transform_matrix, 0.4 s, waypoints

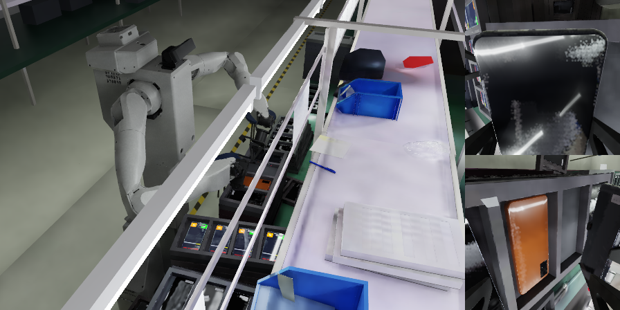R 412 21 434, -1 72 -70, -1 70 72, 86. L 417 166 431, -5 -71 -70, -6 70 -71, 78. Camera 921 -1433 1603, -30 77 -56, 93 36 0
right matrix: -1.000 -0.007 -0.010 0.412 -0.012 0.697 0.717 0.021 0.002 0.717 -0.697 0.434; gripper: 0.086
left matrix: -0.997 -0.057 -0.053 0.417 -0.002 0.702 -0.712 0.166 0.077 -0.710 -0.700 0.431; gripper: 0.078

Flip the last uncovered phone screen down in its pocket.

right matrix: -1.000 -0.021 -0.003 0.417 -0.021 0.939 0.343 -0.004 -0.004 0.343 -0.939 0.416; gripper: 0.079
left matrix: -0.995 -0.040 -0.088 0.414 -0.008 0.943 -0.332 0.191 0.097 -0.330 -0.939 0.418; gripper: 0.064
